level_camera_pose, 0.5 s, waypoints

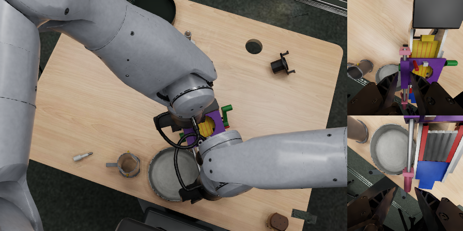R 75 852 65, -6 99 -12, 94 10 34, 44. L 31 822 213, 2 100 -7, 95 0 32, 26. Camera 937, 0 96 29, 100 0 0
R519713266494599488594510534044 L508706303502600493595500532026

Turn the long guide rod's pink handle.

R521713267468592478585538535044 L508706303502600493595500531025
